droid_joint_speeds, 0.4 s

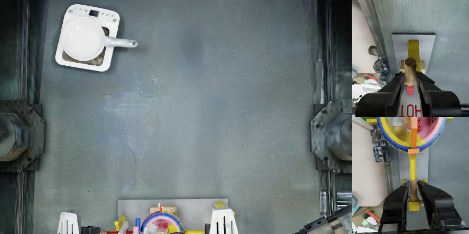R joints 32 11 4 -9 60 36, -228 -75 128, -2 26 -97, 100 1 -2, 13. L joints -51 -6 31 31 49 -71, -232 181 127, -1 -50 -87, 100 2 -2, 13. Camera 0 7 849, 7 0 -100, 0 -100 0

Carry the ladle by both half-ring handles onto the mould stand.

[0.00, 0.02, 0.04, -0.01, -0.06, 0.01, 1.00, 0.00, 0.04, 0.04, 0.04, -0.06, -0.06, 1.00]
